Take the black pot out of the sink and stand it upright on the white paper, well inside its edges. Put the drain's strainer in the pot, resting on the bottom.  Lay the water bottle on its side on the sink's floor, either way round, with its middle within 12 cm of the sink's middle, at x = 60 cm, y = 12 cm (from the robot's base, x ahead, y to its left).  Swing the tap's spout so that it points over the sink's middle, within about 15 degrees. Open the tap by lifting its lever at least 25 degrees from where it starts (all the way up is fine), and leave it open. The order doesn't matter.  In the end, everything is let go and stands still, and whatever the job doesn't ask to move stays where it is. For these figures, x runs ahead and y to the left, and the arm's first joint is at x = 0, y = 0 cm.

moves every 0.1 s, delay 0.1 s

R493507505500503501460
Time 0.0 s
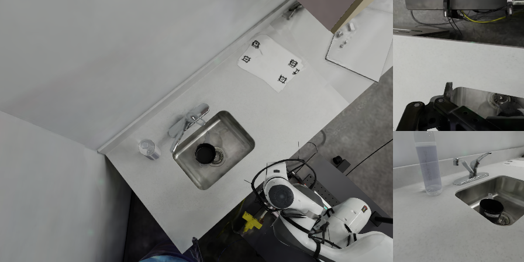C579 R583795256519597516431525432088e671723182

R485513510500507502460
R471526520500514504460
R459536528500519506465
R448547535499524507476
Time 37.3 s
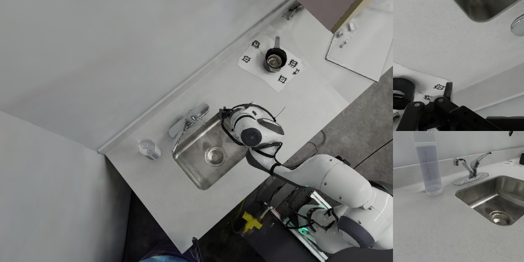C579 R543807332493582556400495496088e635718226

R459491413512494501500
R454494419513494500500
R450496424513494500500
R444500431513494500500
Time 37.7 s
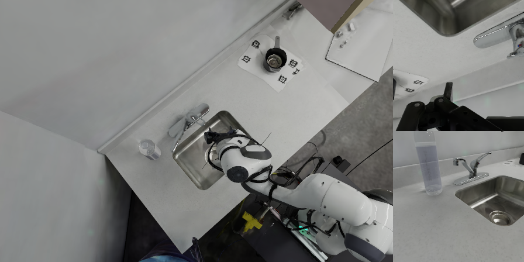C579 R526804308489576565401495489088e634717220

R436502438513494501500
R426507448512493501500
R418513454512493501500
R412519462511493501500
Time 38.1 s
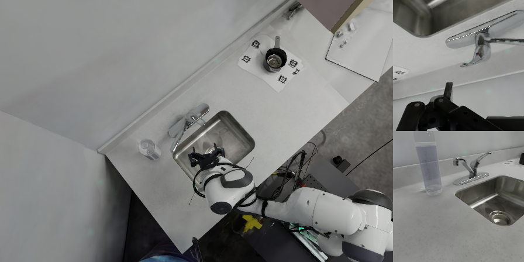C579 R507802290484567573402497482088e626720221

R407524467511494501500
R404527473510494501500
R401529476510494501500
R404529481509494502500
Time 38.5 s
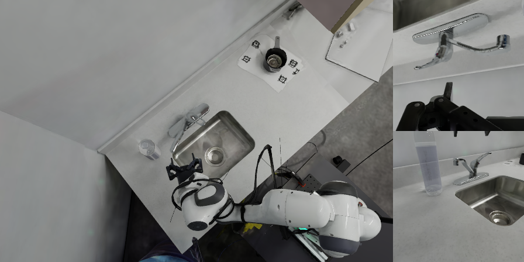C579 R486806283481560577403499476088e611727226

R408528483509494502500
R424523487507495502500
R438517489507496501500
R458509491505497501500
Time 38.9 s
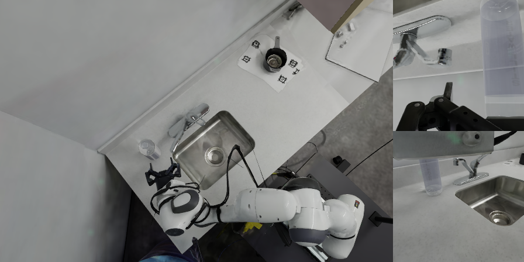C579 R461815279477555580404500473088e592743229

R473502492504496500500
R484497492504496500500
R490495492504496500500
R493495491504496499500
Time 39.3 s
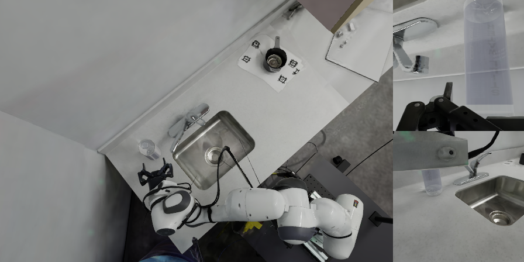C579 R456816280477554581404499473088e587749229

R494497489504496499500
R495499490503497499500
R497500493502498500500
R499501497
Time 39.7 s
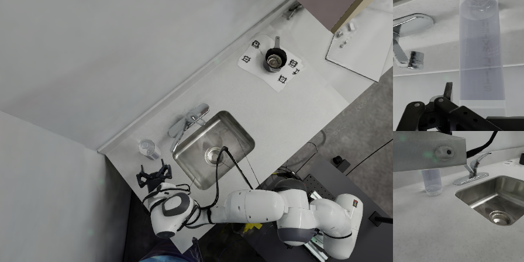C579 R454815278475552582404500471088e587750228

hold
R502500502
R501500502
R501500500
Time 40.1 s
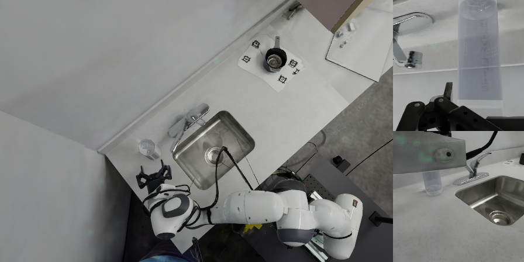C579 R454815278475551582405501470088e586750228

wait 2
R499509506
R497518513
R493530526
R487539536
R483539541
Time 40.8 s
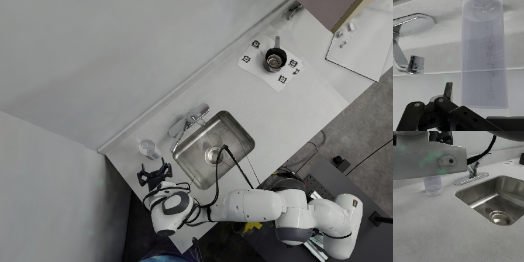C579 R455821283476551582404502471088e585753230

R480535543
R480527536
R481520529
R484511517
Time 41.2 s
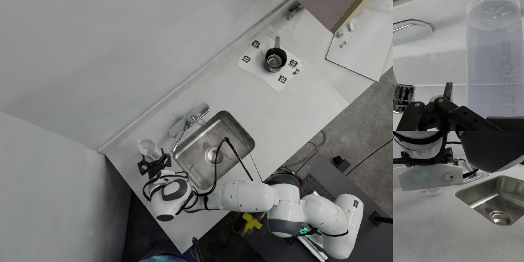C579 R452830293476551582404501471088e582759233

R487506509
R490501504
R491499501
R492499500
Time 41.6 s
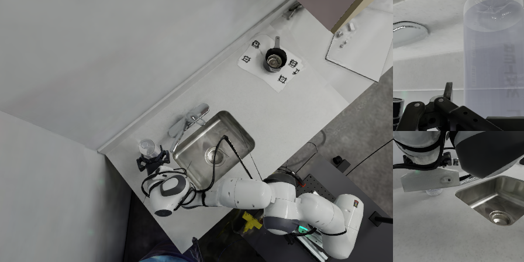C579 R450832297476551582404500472088e580764235

R493500500
R495501500
R496502500
R498502500
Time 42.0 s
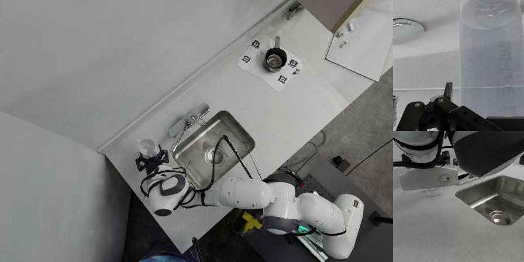C579 R449831297475551582404500470088e580764235

hold
hold
hold
hold
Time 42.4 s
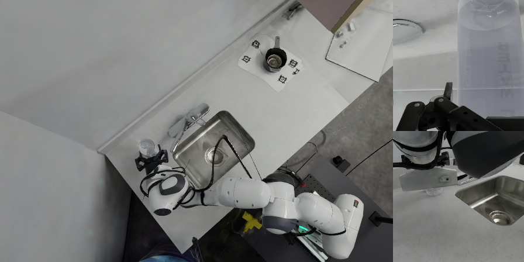C579 R448832297474551582405500470088e580765235

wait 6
R502500500500500499460
R502500500500500499460
R502500500500500499460
R501500499500500500460
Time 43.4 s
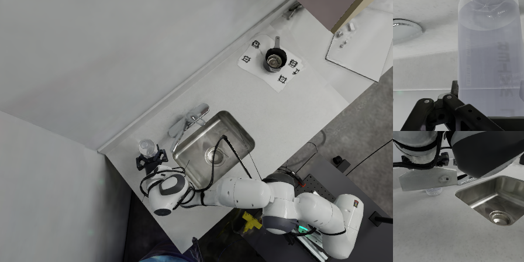C579 R448832297474551582405500470067e580765235

R502501500500500500460
R502501500500500500460
R502501500500500500460
R502501500500500500460
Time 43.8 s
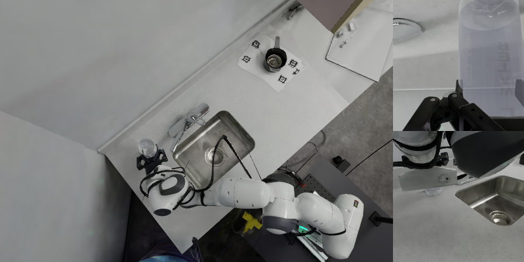C579 R448832297474551582405500470066e580765235

R502501500
R502501500
R502501500
R502501500
R502501500
R502501500
R502501500
R502501500
R502501500
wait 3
R503490495
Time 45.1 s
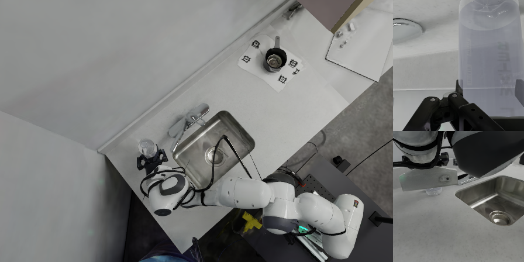C579 R449832297474551582405501470066e580764235

R504479490
R509459480498501500490
R514438471497502501490
R533426464490507504490
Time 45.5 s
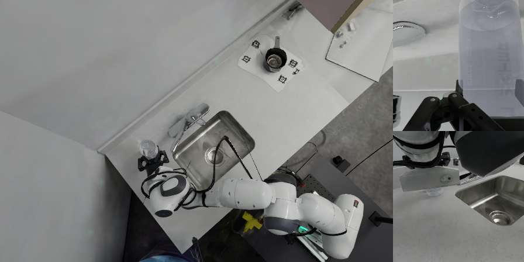C579 R450831294475553581405500470066e582761234

R552418461484511506490
R573424464477516508490
R588435468473519510490
R594450475470521511490
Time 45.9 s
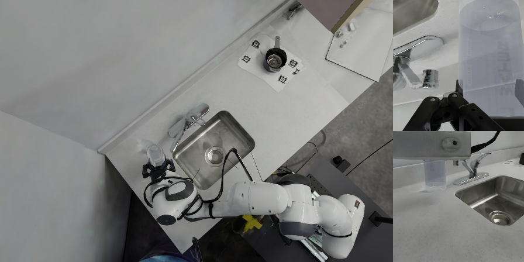C579 R465817281482571568402489485066e594743232

R594463479468522512490
R584477485467522513490
R574486491467522514490
R561497499467521515490
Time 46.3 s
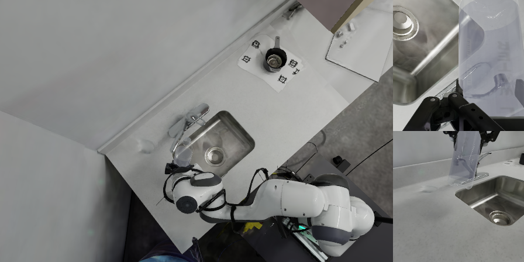C579 R490816276489589544402482513066e612728231

R550505504467520515490
R539513511467520515490
R530518516467520516490
R523521520468520517490
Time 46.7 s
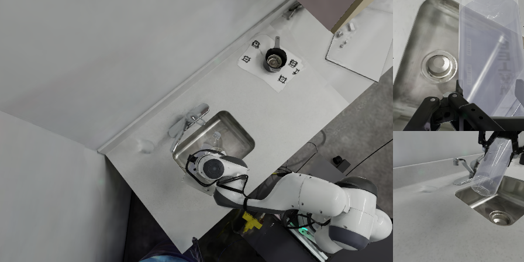C579 R511826277487599510412484545066e624722230

R518522523468519517490
R513519523470518516490
R506517523472516516490
R495509520478513514490
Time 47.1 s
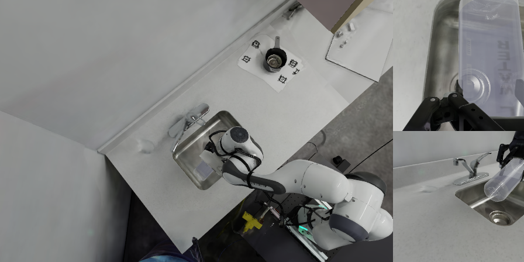C579 R527842283473594478430497571066e627723236

R488502517482509513490
R479490511489504510490
R473480506494500509490
R470473503498497508490
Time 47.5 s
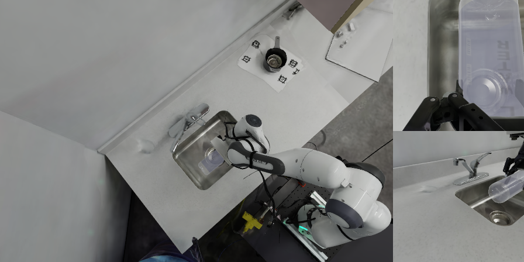C579 R532850287466588469438504578066e628725242

R468469502499497508490
R469469503500496507490
R469469504500496507490
R472471505500497506490
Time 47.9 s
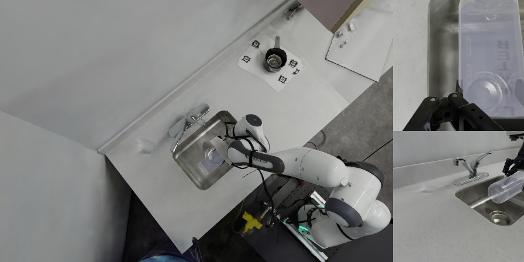C579 R530849286464587467437504578066e628725243

R477476508500498505490
R485484509501499504490
R492492507
R498499504
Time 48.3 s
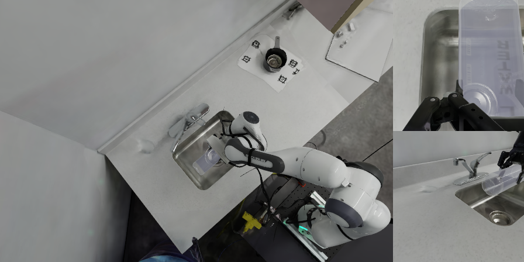C579 R524843287461586466435500576066e628725243

R501503501
R502504501
R502504501
R502503501
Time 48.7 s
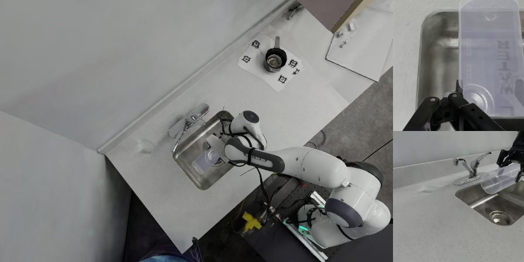C579 R524842287460585466435500576066e627725243

R501502501
hold
hold
hold
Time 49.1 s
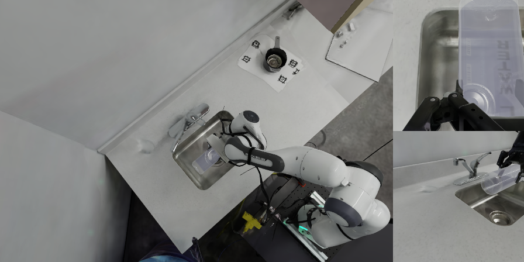C579 R524843287460585466435500576066e627726244

hold
R500512500
R500524500
R500547500
R500567500
R500583499
R499592498
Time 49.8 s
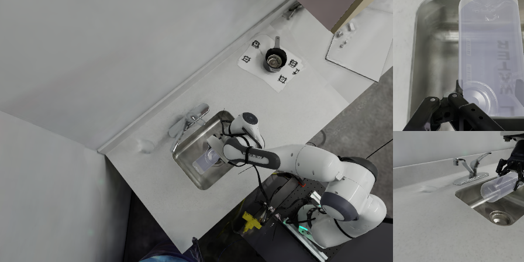C579 R525857288461586467435500576066e624731250

R498583498
R496571499
R494553501
R491538502
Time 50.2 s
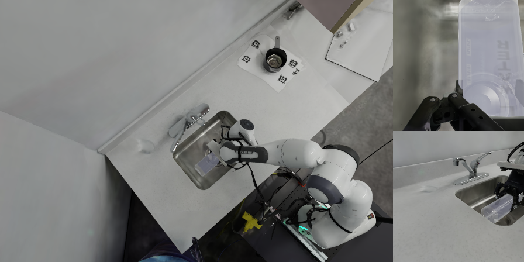C579 R526881287461586466436501576066e618741261

R491529502
R492525501
R493517500
R494511499
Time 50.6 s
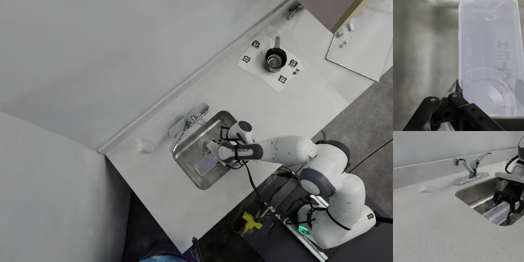C579 R526889288461585466436501577066e616747265

R495505498
R495501498
R496500498
R496500497
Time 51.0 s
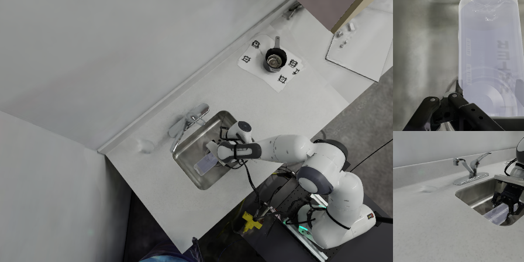C579 R525890288460585466436501577066e615749266

R497500497
R499501498
hold
hold
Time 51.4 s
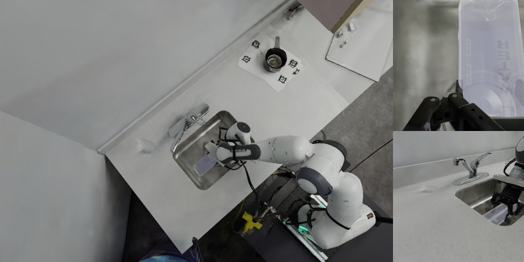C579 R524890287460586467435500576066e615749266

R502500500
hold
hold
hold
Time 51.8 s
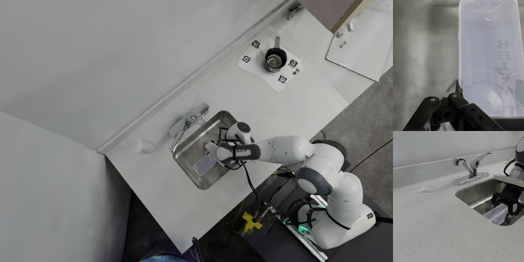C579 R524890288460586467436500577066e614749266

R501500499500500500522
R501500499500500500522
R501500499500500500522
R501500499500500500515
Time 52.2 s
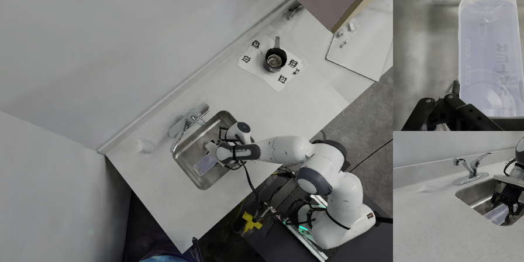C579 R524889288460586467436500577082e615748266

R503502498499500499506
R504504498
R505505498
R505505498
R505505498
R504505498
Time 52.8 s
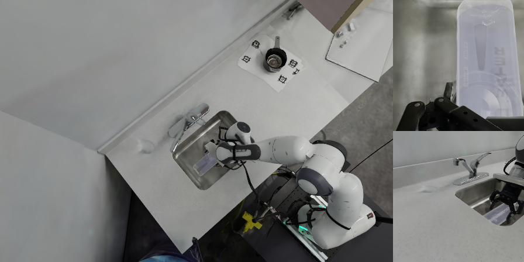C579 R523889288460586467436499577088e615748266

R502504498
R501502499
R499490500
R499477500
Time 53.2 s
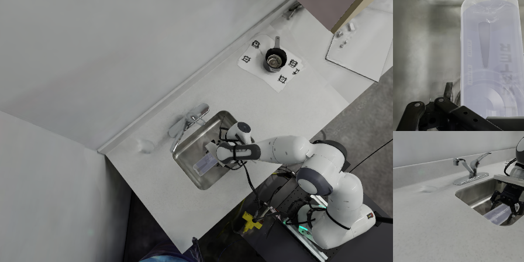C579 R524890287461586466436501577088e615748265

R499453501
R499432502
R501411501
R504400500
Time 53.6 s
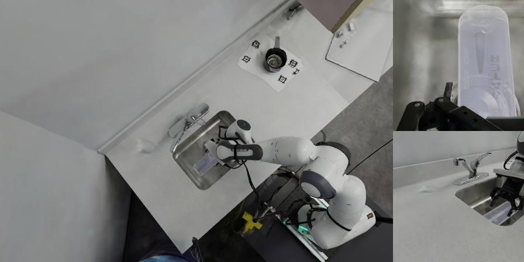C579 R522880288460585465436501576088e617743262

R503397498504499498500
R500399497506497497500
R487407498511493495500
R473415500515490494500
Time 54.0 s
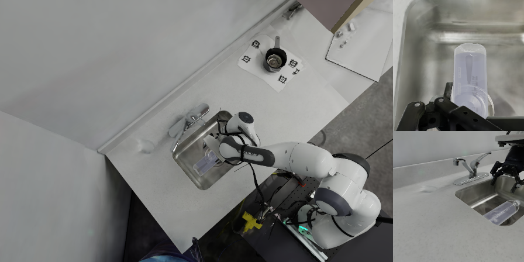C579 R520848289461586467433499574088e622730248

R452426504520486493500
R437435507523484492500
R427442511525482492500
R421447515525481492500
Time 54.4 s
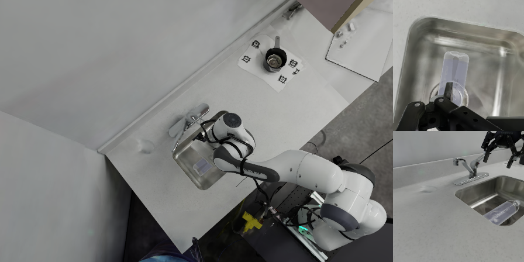C579 R507826288473595482421489561088e620727241

R416456518525481492500
R412463521525480492500
R427499520519485494500
R443530517512491496500
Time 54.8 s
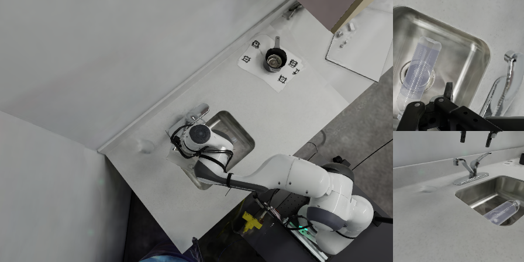C579 R487812291483599502410484540088e609734242

R468555514506495498500
R486563512504497499500
R507544506504494501500
R525524498504490502500
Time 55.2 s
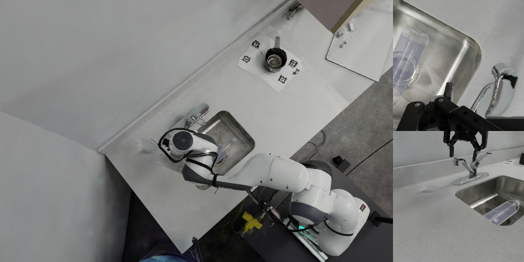C579 R482830294487599505408486536088e602741245

R541505494505481501500
R553493493506475500500
R560488495507469499500
R564489497508466499500
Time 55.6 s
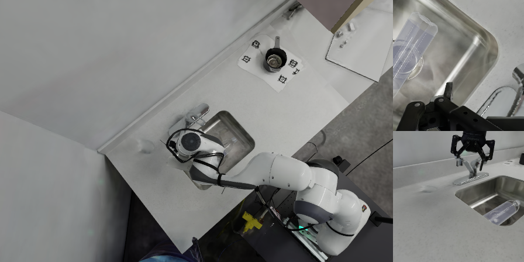C579 R490834294487599506403486521088e606738245

R563492501508464499500
R562494504507464499500
R559494508507464498500
R556495512507465498500
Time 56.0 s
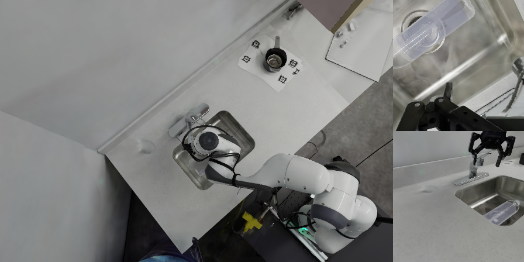C579 R506833296487599508402488487088e616729242

R549495515506467498500
R542495516506469499500
R536494517505471499500
R532492517505472499500
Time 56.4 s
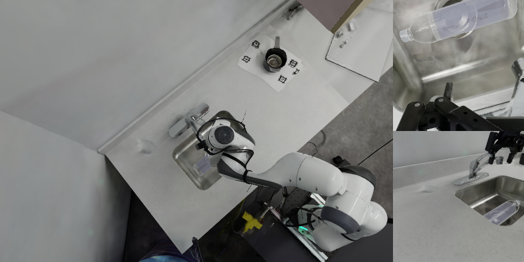C579 R521832303488599509410493457088e623725239

R521473510504479500500
R512454504503486501500
R501441503509489506500
R493434505514490510500
